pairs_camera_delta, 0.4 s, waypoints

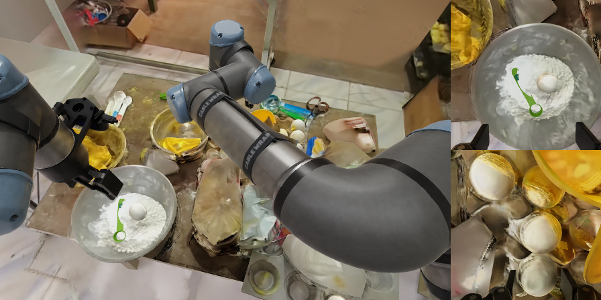R -18 -83 885, -7 56 83, -11 82 -56, 49. L -262 80 580, 2 51 86, 95 25 -17, 88. Camera 741, 0 -56 -83

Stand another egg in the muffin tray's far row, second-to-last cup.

R: position x=+0 y=+0 z=+1 grip=-48 | L: position x=-7 y=-2 z=-7 rotation rx=+0.1 ry=+0.0 rz=-0.1
